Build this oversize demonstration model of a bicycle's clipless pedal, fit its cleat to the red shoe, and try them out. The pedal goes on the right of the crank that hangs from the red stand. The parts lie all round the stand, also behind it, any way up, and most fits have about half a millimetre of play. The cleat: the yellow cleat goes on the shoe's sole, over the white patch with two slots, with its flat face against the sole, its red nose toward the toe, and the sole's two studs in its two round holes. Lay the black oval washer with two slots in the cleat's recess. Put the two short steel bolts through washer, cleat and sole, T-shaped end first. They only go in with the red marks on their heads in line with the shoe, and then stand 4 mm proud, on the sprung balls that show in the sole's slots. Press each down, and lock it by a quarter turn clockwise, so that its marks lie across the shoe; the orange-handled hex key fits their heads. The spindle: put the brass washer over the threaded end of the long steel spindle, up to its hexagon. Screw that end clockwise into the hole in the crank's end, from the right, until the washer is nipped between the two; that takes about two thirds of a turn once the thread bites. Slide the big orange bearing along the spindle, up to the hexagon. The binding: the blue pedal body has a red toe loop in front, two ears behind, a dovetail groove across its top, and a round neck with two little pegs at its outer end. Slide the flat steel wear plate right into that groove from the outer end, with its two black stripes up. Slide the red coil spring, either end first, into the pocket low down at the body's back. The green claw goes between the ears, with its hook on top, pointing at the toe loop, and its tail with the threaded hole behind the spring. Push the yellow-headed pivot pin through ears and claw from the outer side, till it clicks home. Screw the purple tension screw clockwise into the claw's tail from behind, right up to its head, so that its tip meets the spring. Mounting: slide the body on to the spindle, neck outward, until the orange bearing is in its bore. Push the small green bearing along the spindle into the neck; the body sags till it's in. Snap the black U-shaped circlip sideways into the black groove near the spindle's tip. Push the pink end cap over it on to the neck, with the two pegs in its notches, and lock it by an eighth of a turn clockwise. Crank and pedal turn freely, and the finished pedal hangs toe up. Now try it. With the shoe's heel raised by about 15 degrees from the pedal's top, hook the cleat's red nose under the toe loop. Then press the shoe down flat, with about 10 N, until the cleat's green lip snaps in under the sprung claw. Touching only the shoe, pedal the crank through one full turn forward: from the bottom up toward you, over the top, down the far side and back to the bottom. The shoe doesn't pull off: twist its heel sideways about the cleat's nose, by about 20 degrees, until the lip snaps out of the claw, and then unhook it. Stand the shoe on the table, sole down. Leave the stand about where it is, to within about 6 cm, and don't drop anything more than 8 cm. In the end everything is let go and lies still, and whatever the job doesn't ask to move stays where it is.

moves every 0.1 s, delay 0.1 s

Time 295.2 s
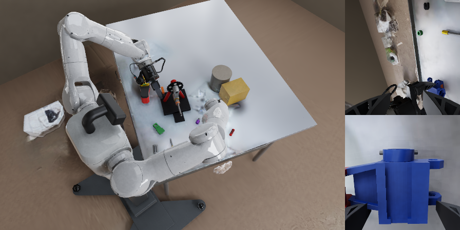C560 R545788386501600499410500457068e526676325 L482737411544549425496585553042e395654441

R500504500
R499504500
R500503501e498499504
Re498498504
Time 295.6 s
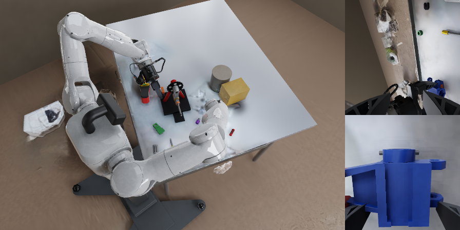C560 R545790386500600499410500457068e526677325 L482737411544549425496585553042e395654441

R501500500500500500460
R501499501500500500460
R500499501500500500460
R500499501501500500460
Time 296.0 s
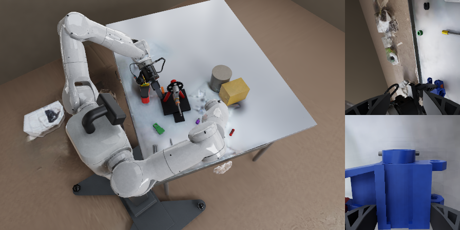C560 R546790386500600499410500457047e525677326 L482737411544549425496585553042e395654441

R500500501501500500460
R500500501500500500460
hold
hold
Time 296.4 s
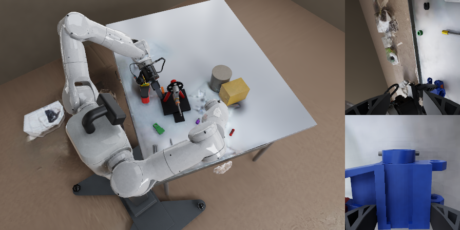C560 R546790387501600499410500457047e525677326 L482737411544549425496585553042e395654441

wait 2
R499495500 L502499499497499501500
R499491500 L504498498495498502500
R499487500502501502490 L505499497494498503500
R498486500503501503490 L506499496493498503500
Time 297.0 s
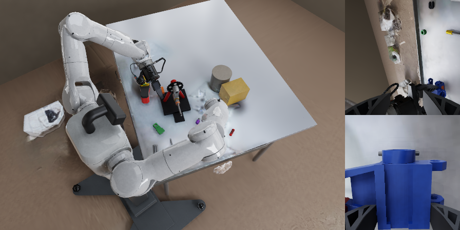C560 R545788387500600499410500457047e525675326 L483736411544546423494587549042e396655441

R498485501503501504490 L506499496492497503500
R497486502502501504490 L505500497493497502500
R498486502503501504490 L505500497494498502500
R497485502505501506490 L506499497493497503500e514499499
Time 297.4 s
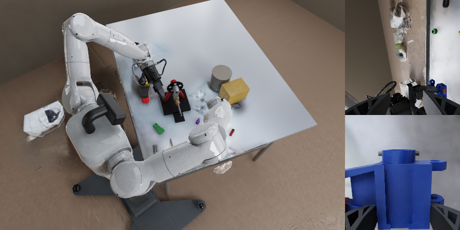C560 R544782387495600502409496458047e525673323 L486735410546540421489591539042e399656443

R496485501505502507490 L506499497492497503500e515498499
R496485501505502507490 L505501497493497504500
R498490502504501504490 L503501498495498503500
R498490502504501504490e499494495 L503501498495498502500
